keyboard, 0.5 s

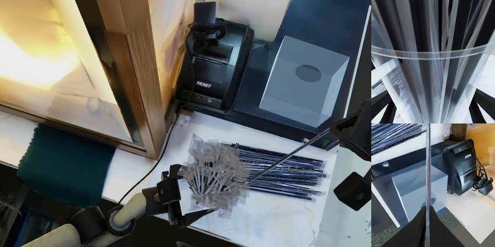R 244 682 216, -40 83 40, -78 -53 33, 4. L 52 933 160, 98 8 20, 20 0 -98, 75. Camera 984, 0 95 31, 100 0 0

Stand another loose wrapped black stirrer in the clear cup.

R> a56 r31 s5 i13 q13 l9 x4 L> x7
